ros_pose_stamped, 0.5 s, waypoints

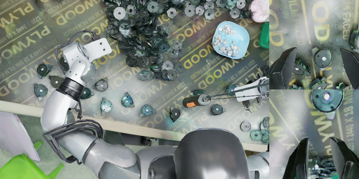R 259 -350 63, 7 -18 -98, 94 35 0, 27. L 284 246 64, 9 -17 -98, -84 -54 2, 64. Camera 130 207 874, 10 -15 -98, 9 -98 16
right_pose: {position: {x: 0.2589, y: -0.3502, z: 0.0627}, orientation: {x: 0.565, y: 0.819, z: -0.057, w: 0.080}}
right_gripper: {position: 0.0274}
left_pose: {position: {x: 0.2842, y: 0.2462, z: 0.0636}, orientation: {x: 0.874, y: -0.476, z: 0.078, w: 0.053}}
left_gripper: {position: 0.0636}

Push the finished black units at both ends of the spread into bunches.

right_pose: {position: {x: 0.2673, y: -0.3535, z: 0.0627}, orientation: {x: 0.542, y: 0.832, z: -0.072, w: 0.096}}
right_gripper: {position: 0.0271}
left_pose: {position: {x: 0.2943, y: 0.2451, z: 0.0656}, orientation: {x: 0.869, y: -0.487, z: 0.076, w: 0.041}}
left_gripper: {position: 0.0626}
